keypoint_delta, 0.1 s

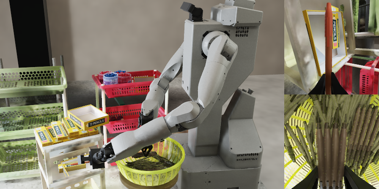R 16 892 1486, -1 100 3, 19 3 -98, 35. L -270 891 1401, -51 59 62, -16 -78 61, 8. Camera 1286, 0 34 94, 100 0 0

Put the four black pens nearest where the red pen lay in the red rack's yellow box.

R458448514487499496495501509 L496501503503508494501495505
